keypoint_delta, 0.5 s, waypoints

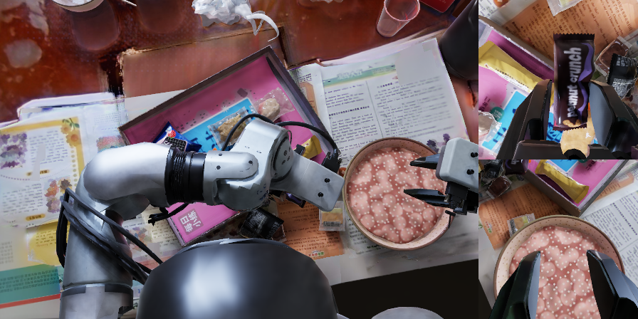R 243 561 97, -63 75 21, 33 1 94, 35. L 67 626 95, 23 96 -13, -45 -1 -89, 28. Camera 713, 0 98 21, 100 0 0

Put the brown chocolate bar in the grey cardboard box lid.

R500500499497500498500499506 L463521559553494543495494540
